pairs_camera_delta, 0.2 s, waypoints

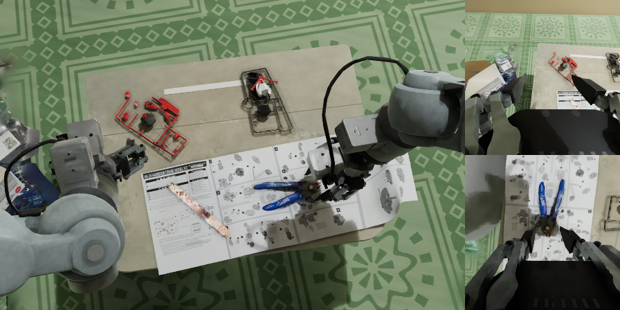R 142 54 1013, -39 40 83, -28 -91 30, 47. L -208 -15 921, -13 -36 93, 98 -19 7, 85. Camera 996, 0 -32 -95

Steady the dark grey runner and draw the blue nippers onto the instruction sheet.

R: position x=+5 y=-9 z=-25 rotation rx=+0.0 ry=+0.1 rz=+0.0 grip=+1 | L: position x=+0 y=+0 z=+0 grip=+1
